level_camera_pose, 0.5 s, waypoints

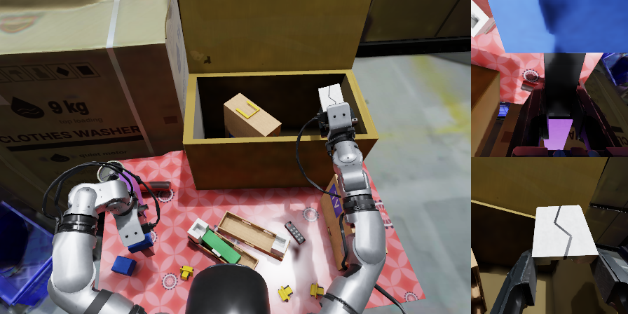R 253 558 520, 2 7 100, 95 -32 1, 53. L -266 709 287, -6 99 15, -93 0 -37, 22. Camera 899, 0 83 55, 100 0 0
R563639380502507600595468501053 L433677322494599515407500463022

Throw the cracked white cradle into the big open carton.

R564638380503507600596472499012 L433677322494599515407500463000
